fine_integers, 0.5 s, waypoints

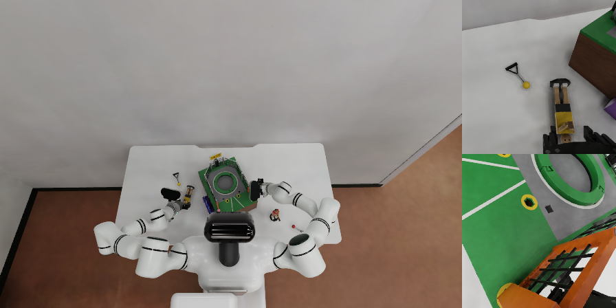R 421 -139 58, 42 26 -87, 90 -4 43, 0. L 331 259 56, 49 -13 -86, -28 -96 -1, 47. Camera -129 -25 1441, 48 2 -88, -1 -100 -2
42074,-13932,5794,20456,20895,7573,0,33133,25899,5556,29387,-4166,8025,4711

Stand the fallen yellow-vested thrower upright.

42060,-13940,5810,20448,20900,7570,0,32862,26036,4766,29315,-3997,8165,4744
